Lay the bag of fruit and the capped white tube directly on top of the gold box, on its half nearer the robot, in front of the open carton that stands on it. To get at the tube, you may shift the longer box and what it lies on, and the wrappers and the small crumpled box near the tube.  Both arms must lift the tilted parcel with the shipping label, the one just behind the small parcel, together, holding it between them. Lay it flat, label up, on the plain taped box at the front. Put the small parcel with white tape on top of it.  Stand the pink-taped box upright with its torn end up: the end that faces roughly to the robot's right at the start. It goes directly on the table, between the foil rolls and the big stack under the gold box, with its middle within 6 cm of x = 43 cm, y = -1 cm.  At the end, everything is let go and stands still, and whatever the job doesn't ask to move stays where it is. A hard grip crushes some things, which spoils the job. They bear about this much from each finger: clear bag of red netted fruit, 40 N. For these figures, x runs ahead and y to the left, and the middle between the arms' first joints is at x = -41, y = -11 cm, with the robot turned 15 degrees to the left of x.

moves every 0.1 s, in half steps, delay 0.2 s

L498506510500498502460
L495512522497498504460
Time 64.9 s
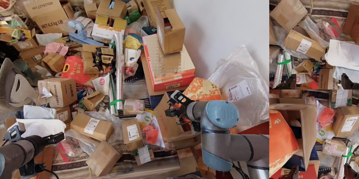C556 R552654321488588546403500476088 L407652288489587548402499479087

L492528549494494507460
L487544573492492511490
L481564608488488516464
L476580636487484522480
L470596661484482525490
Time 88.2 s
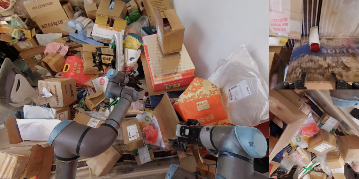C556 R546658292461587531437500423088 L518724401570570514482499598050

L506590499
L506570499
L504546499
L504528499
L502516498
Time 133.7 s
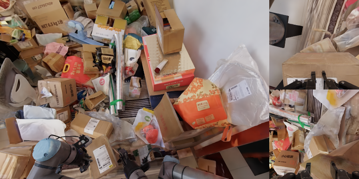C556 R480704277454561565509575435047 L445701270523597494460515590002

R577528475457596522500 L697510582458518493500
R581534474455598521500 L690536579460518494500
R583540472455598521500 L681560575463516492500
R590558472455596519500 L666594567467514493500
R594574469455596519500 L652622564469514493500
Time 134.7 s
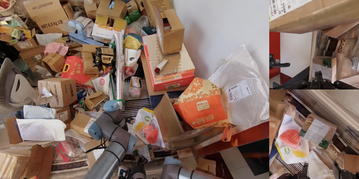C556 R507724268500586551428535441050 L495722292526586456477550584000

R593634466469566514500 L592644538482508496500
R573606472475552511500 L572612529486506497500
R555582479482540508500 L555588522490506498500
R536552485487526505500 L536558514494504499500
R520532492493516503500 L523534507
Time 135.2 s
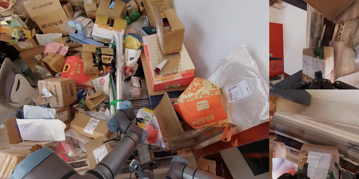C556 R521744263509594534409521465050 L509743298526581447481558579000

R511516496496508501500 L514518503
R504508499 L508510502
R502504500 L504506501
L504504501
hold
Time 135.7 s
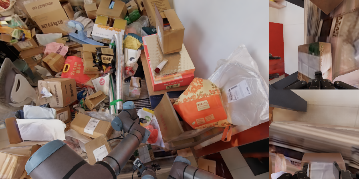C556 R523748262510595530406519471050 L512748298525580446482559579000

hold
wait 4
R500506500 L498506498
R500514502 L500514498
R497534505 L501532494
R496550507500502500500 L502550490
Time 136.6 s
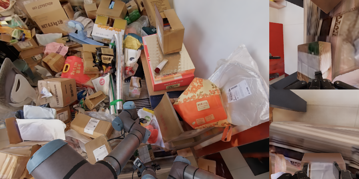C556 R523748262510595530406519471050 L512748299525580446482559579000

R496566511 L502568488498502502500
R496576511 L502578488
R496576511 L502578488
R498572512 L502574488
R498558512 L503560486
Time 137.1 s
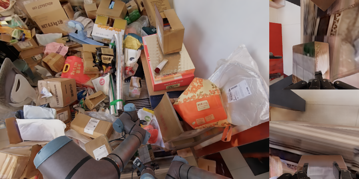C556 R523757264510595530406519471050 L513757298525580446482559579000

R497546514 L503546484
R497532514 L503532484
R497520514 L504522482
R498512512 L503514486
R498508512 L502508488
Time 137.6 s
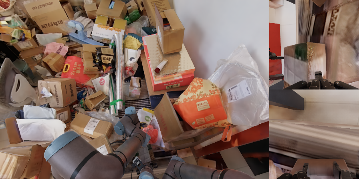C556 R522764266510595530406519472050 L514764296524580445482559579000

R496504507 L500506490
R496502507 L499504494
R497500505 L499502494
R497498504 L499502496
R497498504 L499502496
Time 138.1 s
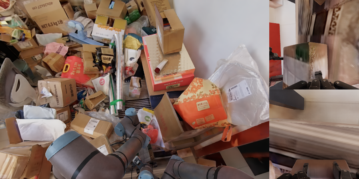C556 R522765267510595530406519471050 L514765295524580445483559579000

R497498504
R497498504
R497498504
R495494503 L497496495
R495490503 L497492493
R493472503 L493474492
R491456502 L491458492
R489426502500496502500 L487430493498496500500
R487402501500494502500 L483406492498492500500
R489372504497488504500 L481378492496488501500
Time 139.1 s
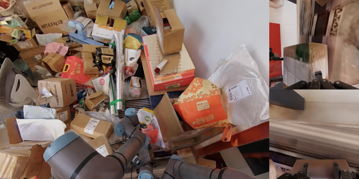C556 R522762266511595529406519471050 L513762294524580445482559579000

R491348504497486504500 L479354492496484501500
R494330507495482503500 L479336494493482503500
R498316508495480503500 L481324494493480503500
R498308510495478503500 L481316494491478502500
R500304510495478505500 L479312494491476502500
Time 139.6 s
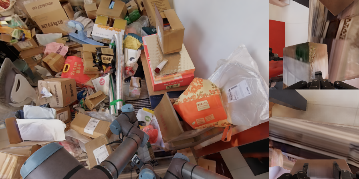C556 R521742267508596528408518464050 L510742293527580446476560576000

R496302509495476505500 L473312492491474502500
R492302511495474505500 L469312491491472502500
R482304508493472505500 L457314489489470502500
R476306509493470505500 L450316487489468502500
R461314508491466504500 L434324482489464502500
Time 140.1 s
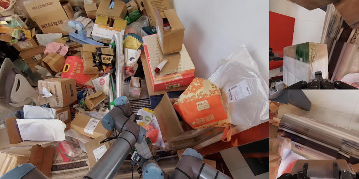C556 R520714268503597524413515452050 L506715293533578447466563570000

R449324508491462506500 L421332479487462501500
R431346508489460506500 L399356477487460503500
R415366507489458506500 L383376473487458503500
R391400506487456505500 L359408469487454503500
R372426506487454505500 L342434465485452503500
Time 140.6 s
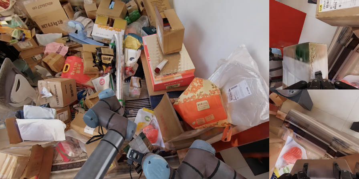C556 R513688269497598519424510436050 L495691291542575449452566558000

R354452504486452507500 L324458461485450505500
R342472504486450507500 L312478459485450505500
R336486503486450507500 L309490458485450505500
R332496504487452505500 L309500458485452505500
R340506501489458506500 L322510461487458503500
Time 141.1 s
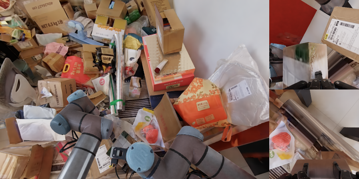C556 R493680269490599510442502419050 L469683286552573456438568539000

R349516501489464504500 L334518463489464504500
R372522498493472505500 L363524469491472502500
R392526498493480503500 L387528474494480501500
R419524497497486504500 L418528481496488501500
R441522498498492502500 L442526486498492502500
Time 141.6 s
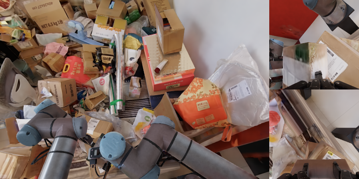C556 R471682269487599502458496409050 L445685281559572462431569523000

R462514498 L463518490
R478508499 L479512494
R486502499 L489506496
R492500500 L495502497
R494498501
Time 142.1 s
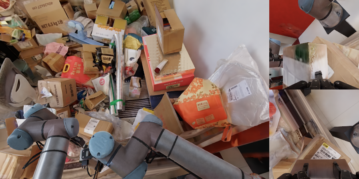C556 R464685269487599500462495408050 L438688280559572464430568520000

R496498501
R496498501
R496496501
R496500501 L500504498
R496504501 L500508498
R496514501 L500518498
R496522501 L498524498
R498526502 L498528498
R498526502 L498528498
R498522502 L500522498
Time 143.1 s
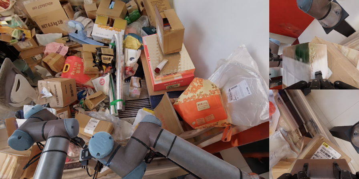C556 R464687269487599500462495408050 L438690280559572464430568520000

R498516500 L500516498
R498510500 L500510498
R498506500 L500506498
R498502500 L500504498
R498502502
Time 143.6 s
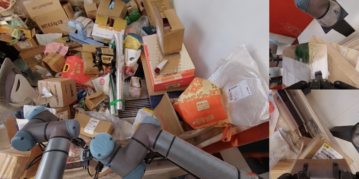C556 R464689269487599500462495408050 L438693280559572464430568520000

R498500502
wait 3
R500498500 L498500500
R502498498 L494500499
R509492496 L487496503
R515486495 L480492508
R523462499 L472468519
R528440504 L468448528
R525430507 L470438528
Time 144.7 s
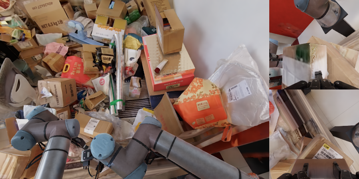C556 R465688269486599500462495408050 L436693280560572464430568520000

R520424510 L472434529
R515442507 L479450520
R509460506 L487466514
R505476503 L492482507
R504488501 L495490503
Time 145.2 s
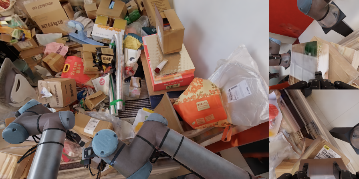C556 R468679270487599500462495408050 L433684284560572464430568520000

R502492500 L496496501
R500496500 L496498499
hold
hold
hold
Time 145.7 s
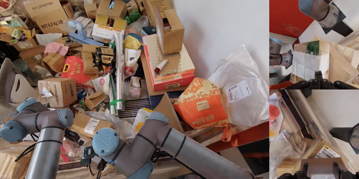C556 R468678270486599500462495408050 L432683285560572464430568520000

hold
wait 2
R512504500504506499538 L496490501
R524508503506512499538 L491480504
R554520505513526497538 L482462507
R580532509520538494538 L474448509
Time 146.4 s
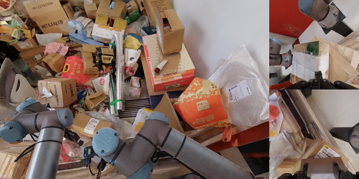C556 R469678270486599501460496408050 L432682285559572464430568520000

R620546513529556490527 L465432511498500498540
R650556515537570487512 L457420511498500498540
R674570520544582487500 L455420511500500500540
R687582523548590486500 L455422511500500500540
R681602532548592486500 L461434510500500500540
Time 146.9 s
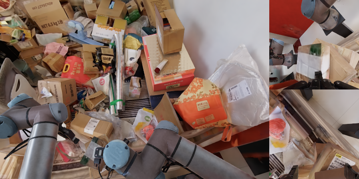C556 R485684272493598517438509422088 L427673286560571463430569519015

R674618538548592487500 L467444510500500500540
R652642546546588487500 L476458507500500500540
R636660555543584489500 L481470504500500500540
R618678561541580488500 L487480503500500500535
R605692565539576488500 L493488503500500500519
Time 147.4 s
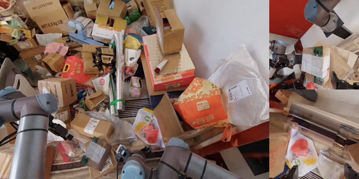C556 R510701278514591539412529464088 L422664287560571464430569520068

R592696566537570489500 L496494501500500500508
R583698562533562489500 L498498502500500500507
R568690557526552491500
R557682551522542492500
R541658539515528495500
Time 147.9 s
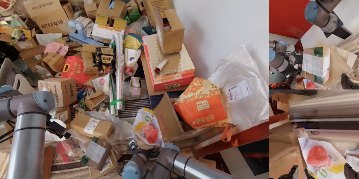C556 R524729288535581546407537504088 L421663288560571464430569520087

R530636531511518496500
R520604521507510497500
R513580515502506498500
R509552508
R505532503
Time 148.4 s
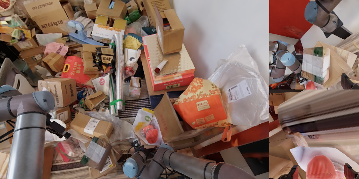C556 R528750293542578547409538518088 L421663288560571464430569520087

R504518501
R502510500
R502504498
R502504498
hold
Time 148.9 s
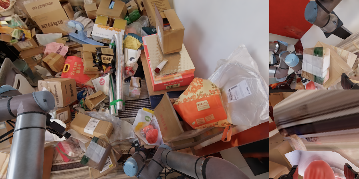C556 R529754294543577547410538519088 L421663288560571464430569520087

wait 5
R502500509
R505504515
R511510535
R518516551
R522518562
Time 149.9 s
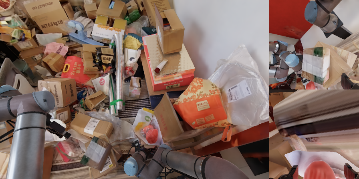C556 R529755295543578546410539519088 L421663288560571464430569520087

R523520568
R522518562
R519516555
R516512548
R514510542
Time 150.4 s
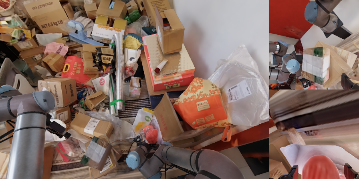C556 R532758304543578546410539519088 L421663288560571464430569520087

R511508533
R506506528
R504504519500500500472
R501502513500500500472
R500500508500500500472
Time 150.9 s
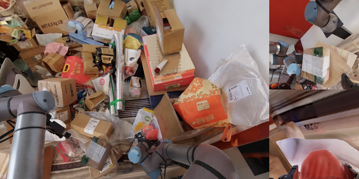C556 R534759309543578546410539519088 L421663288560571464430569520087

R499500504
R501498504500500498477
R500498502500502498477
R500498502500502500477
hold
hold
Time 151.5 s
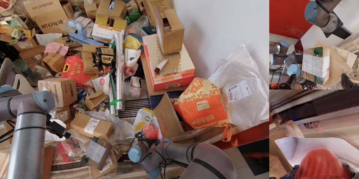C556 R534759309543578546410539519084 L421663288560571464430569520087

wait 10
R498496502
R494494501
R486482499
R478472499
R467444501
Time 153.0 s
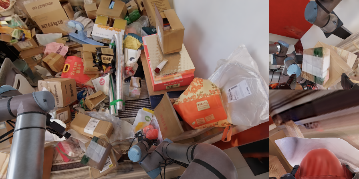C556 R534759309543578545410539519084 L421663288560571464430569520087

R456422503
R451386510502502500490
R447358518
R445328529502506500490
R445306538502508500490
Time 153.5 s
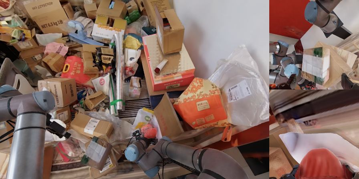C556 R529749310544578545410539520084 L421663288560571464430569520087

R447290548502512502490
R447278556502514502490
R448274563502516502490
R449272567502518502490
R458274575502520502490
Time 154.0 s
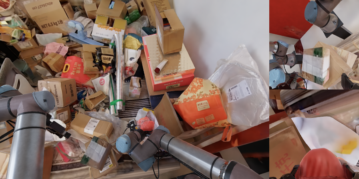C556 R520720317546578543411538525083 L421663288560571464430569520087

R467278579501520504490
R492286588501520504490
R513294595501518504490
R543308605502516502490
R568316612502514502490
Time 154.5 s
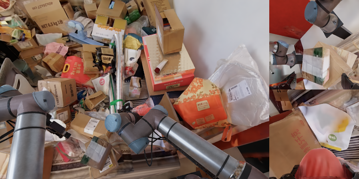C556 R515687329549578539413537534083 L421663288560571464430569520087

R591324621502512502490
R605330624502512502490
R614332628502512502490
R618334629502512502490
R620336629500510502490
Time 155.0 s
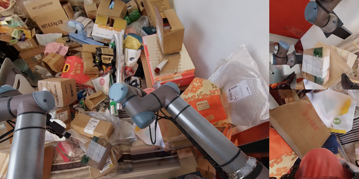C556 R527661346550579535416536540083 L421663288560571464430569520087

R622338630500510502490
R626354632500510500490
R629370635502510500490
R636402643502512500490
R643428648502512502490
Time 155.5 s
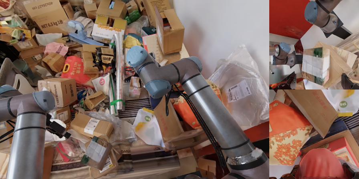C556 R545637366551579532418535545083 L421663288560571464430569520087

R644464653502510502490
R645492655500510502490
R633514646502508502490
R622530638500508500490
R598536617
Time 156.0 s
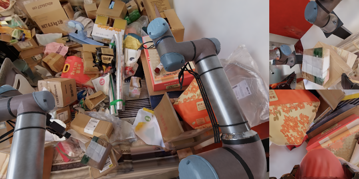C556 R566631389552580530420534549083 L421663288560571464430569520087

R576538596
R553532570
R536526551
R522516531
R512508519
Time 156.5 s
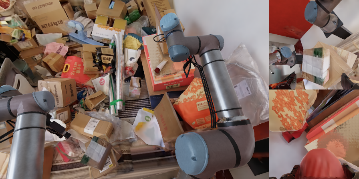C556 R578636404553580528421534551083 L421663288560571464430569520087

R506502509
R503498505
R502496502
R500496502
R500496502
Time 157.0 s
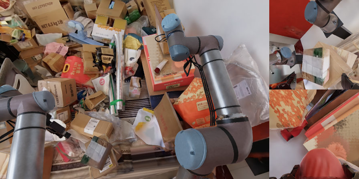C556 R580638406553580528421534551083 L421663288560571464430569520087

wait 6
R500508500502500500490
R500516500
R500534498506502501490
R499546496508504502490
R499558496512506502490
R499568496514506501490
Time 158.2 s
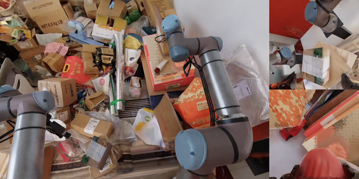C556 R580640407553579529422533552083 L421663288560571464430569520087

R499568494519504498490
R500566492524502495490
R502552492524500493490
R502540492522498492490
R502526492516498493490
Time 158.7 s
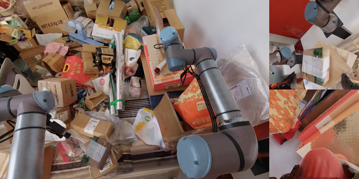C556 R580650406555576535423529557083 L421663288560571464430569520087

R501516494509498496490
R501512496
R501508496
R498506498
R498504498
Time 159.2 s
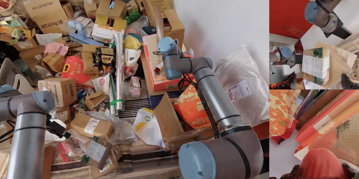C556 R580652406556572541423527558083 L421663288560571464430569520087

R498504498
hold
R500504498500500500514
R500502498500500500505
R500502498500500500505
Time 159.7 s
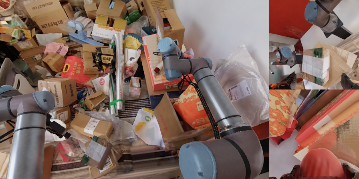C556 R580653405556572541423527558083 L421663288560571464430569520087

R500500500500500500505
R500498500500500500505
hold
hold
hold
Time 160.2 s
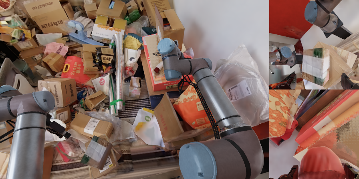C556 R580653405556572541423527558088 L421663288560571464430569520087

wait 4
R496496497
R491490494
R476472479
R463456464
R444432433
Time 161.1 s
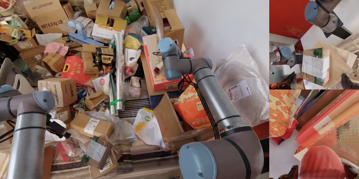C556 R579652405556572541423527558088 L421663288560571464430569520087

R429412408
R430414406
R437422411
R456446436
R472466457
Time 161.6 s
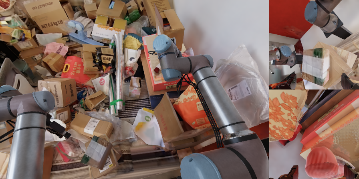C556 R570641394556572541423527558088 L421663288560571464430569520087

R485482476
R492492488
R497496495
hold
hold
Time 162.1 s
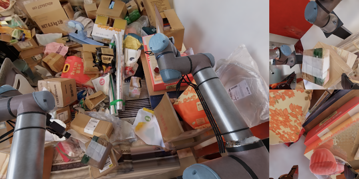C556 R567637389556572541423527558088 L421663288560571464430569520087

hold
hold
hold
hold
hold
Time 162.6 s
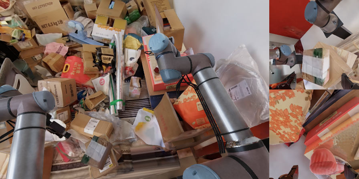C556 R567637389556572541423527558088 L421663288560571464430569520087

hold
hold
hold
hold
hold
